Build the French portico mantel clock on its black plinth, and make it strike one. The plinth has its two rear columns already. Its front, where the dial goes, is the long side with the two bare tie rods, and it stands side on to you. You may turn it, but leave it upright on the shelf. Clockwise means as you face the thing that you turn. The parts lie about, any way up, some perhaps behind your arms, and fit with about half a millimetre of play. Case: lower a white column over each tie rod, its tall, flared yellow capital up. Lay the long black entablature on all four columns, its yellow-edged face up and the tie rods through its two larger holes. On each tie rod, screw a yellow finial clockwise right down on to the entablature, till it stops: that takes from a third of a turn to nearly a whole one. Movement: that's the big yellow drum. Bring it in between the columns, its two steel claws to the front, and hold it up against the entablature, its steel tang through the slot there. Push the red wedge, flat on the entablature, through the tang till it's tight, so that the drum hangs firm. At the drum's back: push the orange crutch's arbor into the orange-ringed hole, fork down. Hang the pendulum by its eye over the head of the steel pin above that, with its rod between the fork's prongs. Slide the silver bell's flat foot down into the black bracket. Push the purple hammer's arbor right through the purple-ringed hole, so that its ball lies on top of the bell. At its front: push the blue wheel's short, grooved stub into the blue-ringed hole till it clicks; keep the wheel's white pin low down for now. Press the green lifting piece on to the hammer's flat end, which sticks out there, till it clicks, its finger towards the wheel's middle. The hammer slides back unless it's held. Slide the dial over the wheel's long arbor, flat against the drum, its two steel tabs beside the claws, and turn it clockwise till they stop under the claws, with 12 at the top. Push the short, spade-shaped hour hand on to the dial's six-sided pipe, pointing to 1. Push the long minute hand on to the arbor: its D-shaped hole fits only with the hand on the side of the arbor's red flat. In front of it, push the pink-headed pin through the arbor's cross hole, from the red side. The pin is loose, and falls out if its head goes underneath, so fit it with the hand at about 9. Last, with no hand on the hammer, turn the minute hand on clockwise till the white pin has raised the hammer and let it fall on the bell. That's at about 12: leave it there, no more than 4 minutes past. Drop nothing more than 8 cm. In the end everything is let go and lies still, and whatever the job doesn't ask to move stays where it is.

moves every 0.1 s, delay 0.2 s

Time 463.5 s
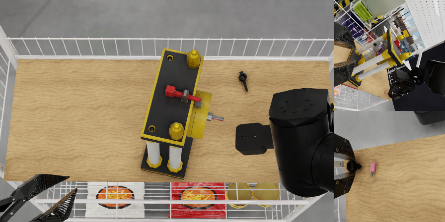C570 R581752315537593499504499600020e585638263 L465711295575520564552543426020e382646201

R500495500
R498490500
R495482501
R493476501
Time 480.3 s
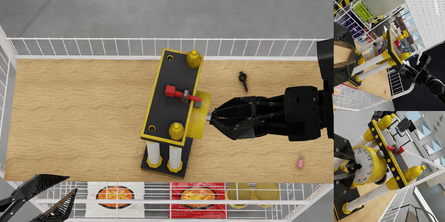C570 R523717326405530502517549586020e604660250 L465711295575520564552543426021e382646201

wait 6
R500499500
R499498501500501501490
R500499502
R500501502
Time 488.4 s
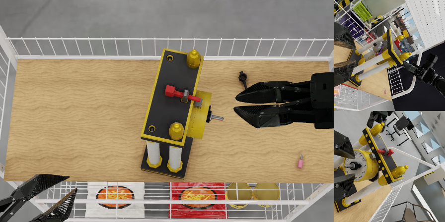C570 R532708330406532507523548585028e610655249 L465711295575520564552543426021e382646201

R503519507501514492500
R504520507501515492500
R504520508502515491500
R504520507502514491500
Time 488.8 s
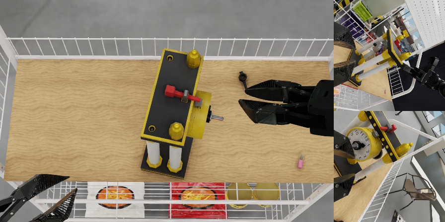C570 R536715336415543530548540578028e618655243 L465711295575520564552543426021e382646201

R504519508502514492500
R504520507502515492500
R504521508502515492500e498514495
R503521507501514492500e495516497
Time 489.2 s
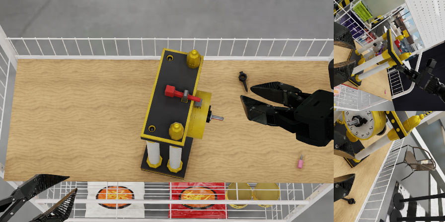C570 R539724341431553550570528566028e620657240 L465711295575520564552543426021e382646201

R503521508501515492500
R503520508502515492500
R503521508502515492500
R503521508501514492500
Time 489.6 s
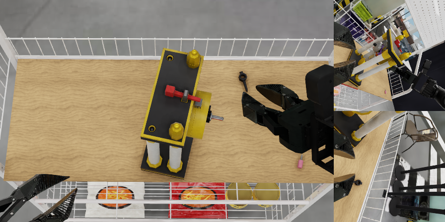C570 R542732346453558566586515548028e618662239 L465711295575520564552543426021e382646201

R502519507501512493500
R503515506501509495500
R501513505500505497500
R502510506500503498500
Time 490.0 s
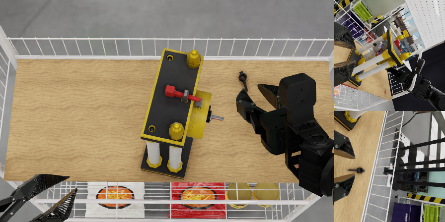C570 R543739350473560575595504530028e612667241 L465711295575520564552543426021e382646201

R501508505
R501508504
R501508504500501499500
R501507504500502498500
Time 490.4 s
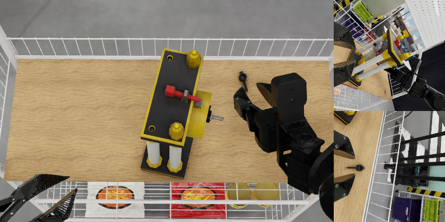C570 R543742353477560577596502527028e608670243 L465711295575520564552543426021e382646201

R500508504
R500506503
R502503501
hold
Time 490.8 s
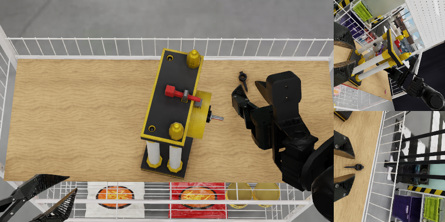C570 R543745355479560577597501525028e605671244 L465711295575520564552543426021e382646201

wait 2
R499507506
R497512512
R497513514
R499511514
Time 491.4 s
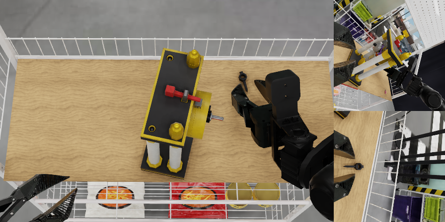C570 R542747357479560577597501525028e603671245 L465711295575520564552543426021e382646201

R501508511
R501505508
R501503505
R500502503
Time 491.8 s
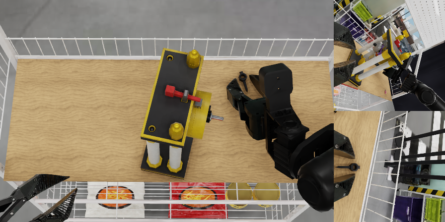C570 R541751361479560577597501525028e596673247 L465711295575520564552543426021e382646201

R500501502
R499501502
R499500502500500500481
R500500501500500500481
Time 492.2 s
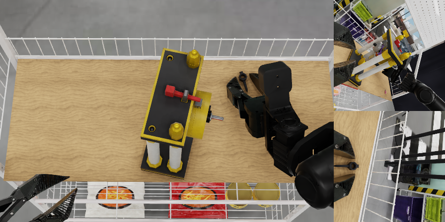C570 R541752363480560577597501525028e595673248 L465711295575520564552543426021e382646201

R500499500500500500486
R500500500500500500495
R500500500500500500495
R501500500500500500495
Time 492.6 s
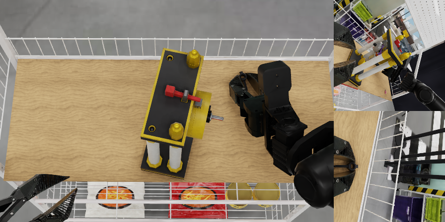C570 R541752363480560577597501525015e595673248 L465711295575520564552543426021e382646201

R501495499500500500504
R501491497
R501482495
R500475493
R499482497
R497493499
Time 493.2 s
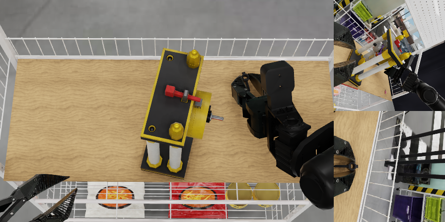C570 R542748361480561577597500525015e598672247 L465711295575520564552543426021e382646201

R499499499
hold
hold
hold
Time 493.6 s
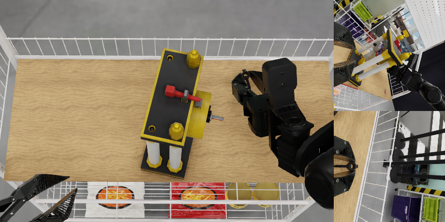C570 R541744360479560577597500525015e601670247 L465711295575520564552543426021e382646201

R500489497500501503500
R499478495500501505500
R498480492501502511500
R495485488502502517500
R496493483501502518500
R495493483500502518500
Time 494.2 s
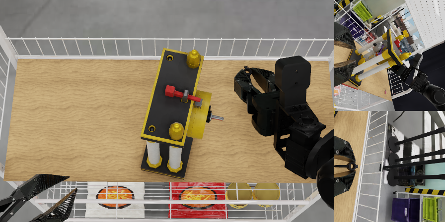C570 R541737358474557578597512523015e606670244 L465711295575520564552543426021e382646201

R495492484501503519500
R496492485501503519500
R496494483501502518500
R497492484501502518500e507515477
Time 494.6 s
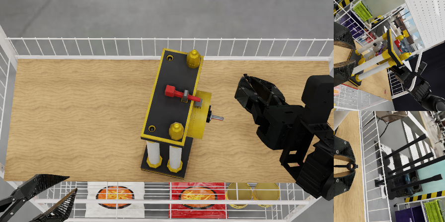C570 R540733352463547580590538520015e613674236 L465711295575520564552543426021e382646201

R496493484500503518500e505516477
R497492485501503519500
R497492484501502519500
R498493484501503518500
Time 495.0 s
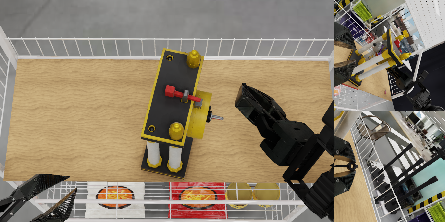C570 R538729346454535582577561517015e616679227 L465711295575520564552543426021e382646201

R497492484501503518500
R496493483501503518500
R498492484501503518500
R496492484501502519500
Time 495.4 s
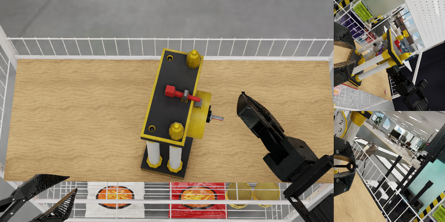C570 R537725339449521584558580515015e617683220 L465711295575520564552543426021e382646201

R496492485501502518500
R496493484500503518500
R497492484501503518500e492515480
R496492484501502518500
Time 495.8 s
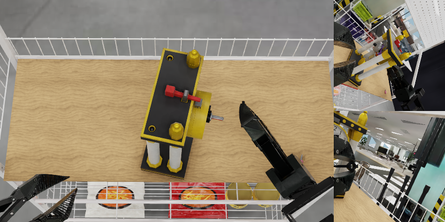C570 R536721333449506586535593514015e617687213 L465711295575520564552543426021e382646201

R497493486500503519500
R495492487501503519500
R492495491501502511500
R492499497500501504500
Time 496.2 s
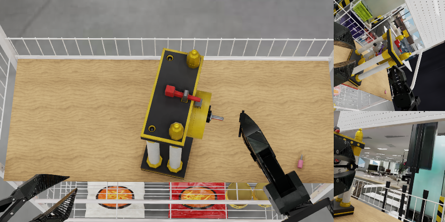C570 R535717327453491588509599514015e613692207 L465711295575520564552543426021e382646201

R492498500
R493499500500500502500
R493499500
R492499500500500502500
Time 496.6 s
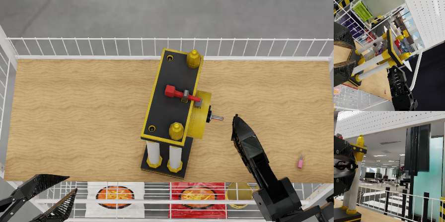C570 R532716326455488588501599515015e610695205 L465711295575520564552543426021e382646201

R494499500
R497500500
hold
hold
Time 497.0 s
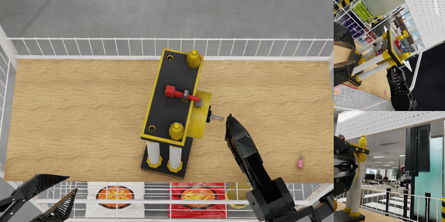C570 R529716326455487588499599514015e609696205 L465711295575520564552543426021e382646201

hold
R499501500
R498501501
R495500501
R493499501
R494500501
R495500502
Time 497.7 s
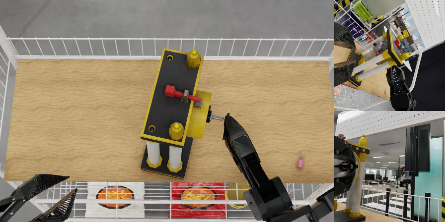C570 R528716326455487588499599514015e608697206 L465711295575520564552543426021e382646201

R494500502
R493500501
R493501501
R493501501
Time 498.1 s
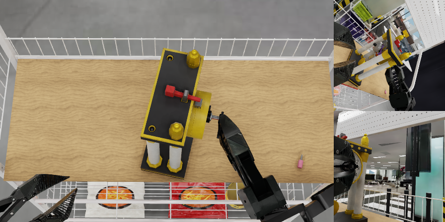C570 R526716326455487588499599514015e606697206 L465711295575520564552543426021e382646201

R494500501
R495500501
R495500501
R497500501
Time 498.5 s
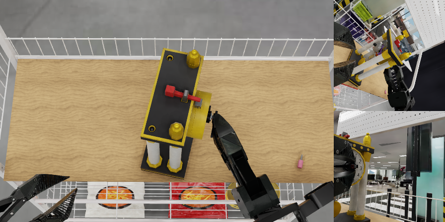C570 R523716327455487588499599514015e604698207 L465711295575520564552543426021e382646201

R497500500
R500500500
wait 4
R499500500493500502500
R498500499487500503500
R498499498485500503500
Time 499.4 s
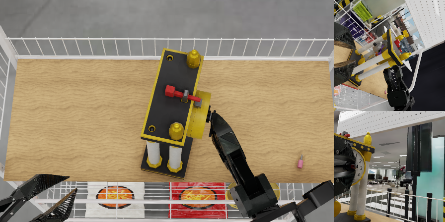C570 R523716327455489589499599512015e604698207 L465711295575520564552543426021e382646201

R498499498484500504500
R498499498484499504500
R499499499485499504500
R499499500485499504500
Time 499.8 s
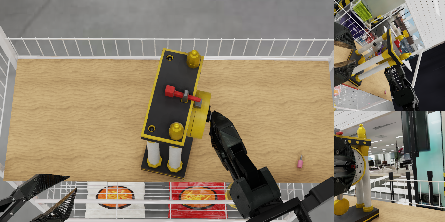C570 R522716327455507589495599489015e607697207 L465711295575520564552543426021e382646201

R499499500485500504500
R500499500491500502514e497502500
R499499500498500501512
R500501500500500500509
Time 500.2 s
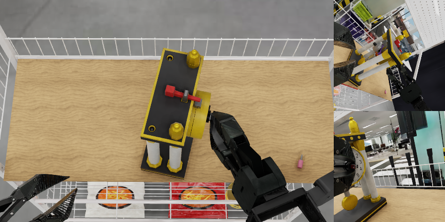C570 R522716327454524585491595469016e609695208 L465711295575520564552543426021e382646201

hold
hold
hold
hold
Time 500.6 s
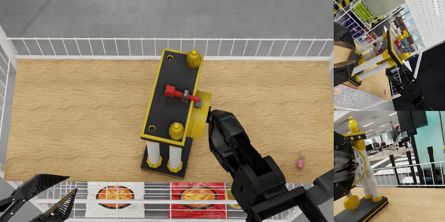C570 R522716327453525585491594468026e608696207 L465711295575520564552543426021e382646201

R502499497
R504498495
R505497489
R506497487
R505497487
R504497490
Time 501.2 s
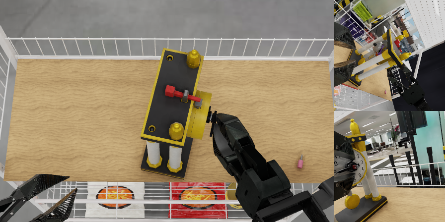C570 R524715325454525585491594468026e610695206 L465711295575520564552543426021e382646201

R503498493
R503498494
R503498493
R503498493
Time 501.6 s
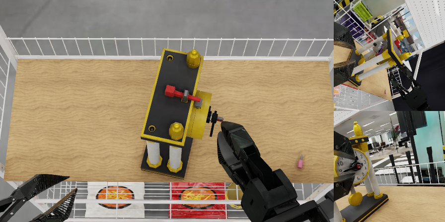C570 R526714321454525585491594468026e613694203 L465711295575520564552543426021e382646201

R503498493
R502499495
R500499497
hold
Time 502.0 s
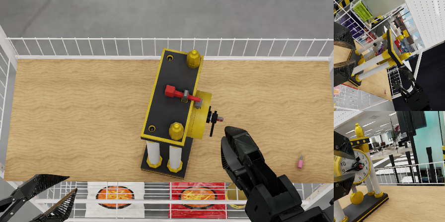C570 R527714319454525585491594468026e614693201 L465711295575520564552543426021e382646201

hold
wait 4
R507506497500500492500
R513511495499499484500
R513513493499499481500
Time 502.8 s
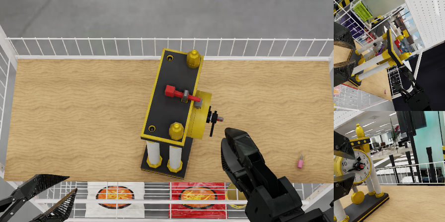C570 R528714318454526585493594468026e615693201 L465711295575520564552543426021e382646201

R512511493500499481500
R511513492499498482500
R512512493499498482500
R513513493499499481500
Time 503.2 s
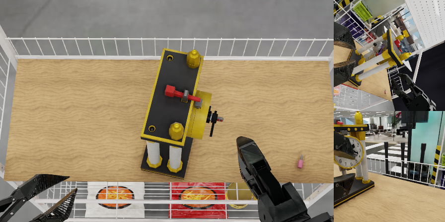C570 R534719316463538585520593468026e619689202 L465711295575520564552543426021e382646201

R512513493499499481500e502498502
R512513493498499482500
R514515493498499481500
R514514493499499481500
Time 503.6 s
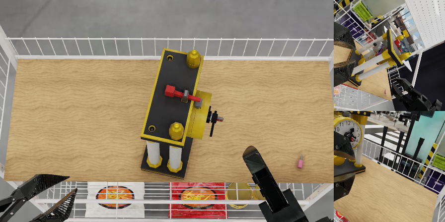C570 R540724313474547584546583468026e621687204 L465711295575520564552543426021e382646201

R514514493499499481500
R514515493499498481500
R514514494499499481500
R515514493498499481500
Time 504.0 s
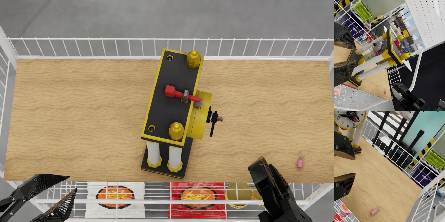C570 R547729310487553584568567468026e622686206 L465711295575520564552543426021e382646201

R513514493498499481500
R515514494499499481500e497503500
R513515494499499481500e496505499
R515515493498499481500
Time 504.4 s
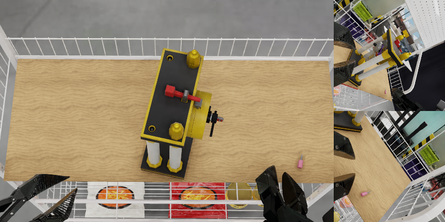C570 R554735308502555583584544469026e622685207 L465711295575520564552543426021e382646201

R513514493498499481500
R514512495499499482500
R511513495499499484500
R508509497499499488500
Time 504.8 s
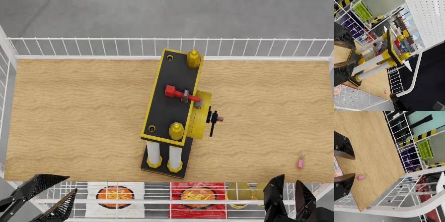C570 R560740305517553583593518470026e620686208 L465711295575520564552543426021e382646201

R504508501499499494500e495505497
R504506505500500497500e495506496
R505507504
R504506505500500498500
